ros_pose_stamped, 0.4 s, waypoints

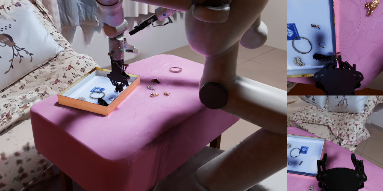R 466 -228 220, 81 11 -57, 15 -99 2, 69. L 388 70 70, -1 -1 -100, -100 3 1, 8. Camera -234 1141 704, 38 -79 -47, -90 -43 0
right_pose: {position: {x: 0.4659, y: -0.2279, z: 0.2204}, orientation: {x: -0.884, y: -0.073, z: -0.461, w: 0.027}}
right_gripper: {position: 0.0694}
left_pose: {position: {x: 0.3883, y: 0.0705, z: 0.0704}, orientation: {x: 0.696, y: -0.718, z: -0.002, w: 0.008}}
left_gripper: {position: 0.0077}

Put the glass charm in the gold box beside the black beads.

left_pose: {position: {x: 0.4699, y: 0.1416, z: 0.0484}, orientation: {x: 0.701, y: -0.713, z: 0.000, w: 0.001}}
left_gripper: {position: 0.0000}
